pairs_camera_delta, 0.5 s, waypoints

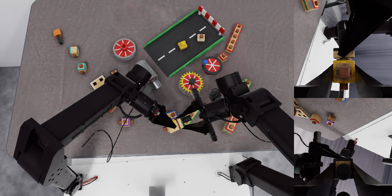R 107 76 593, -84 34 41, 40 92 5, 31. L 76 85 592, 80 59 7, 10 -2 -100, 31. Camera 765, 0 -30 -95

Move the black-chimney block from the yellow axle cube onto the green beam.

R: position x=+13 y=-4 z=+15 rotation rx=+0.5 ry=+5.3 rz=+1.0 grip=-31 | L: position x=-11 y=+8 z=+8 rotation rx=-4.0 ry=-4.8 rz=+0.4 grip=-31
